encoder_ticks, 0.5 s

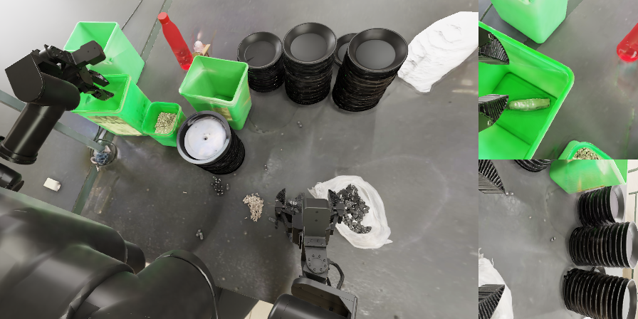R joints 60 -20 -24 -133 -22 18 17, 266 -337 184, 78 20 -59, 25 -97 -1, 105. L joints -7 36 -12 -114 -68 62 -91, 426 395 210, 30 11 -95, -72 -63 -30, 38. Camera 108 -324 857, 27 26 -93, 30 -94 -18
2727,1816,1773,536,1797,2250,2247,105,1970,2453,1913,756,1278,2756,1012,38

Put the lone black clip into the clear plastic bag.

2727,1816,1773,536,1797,2250,2247,105,2015,2534,1891,589,1206,2832,1034,39
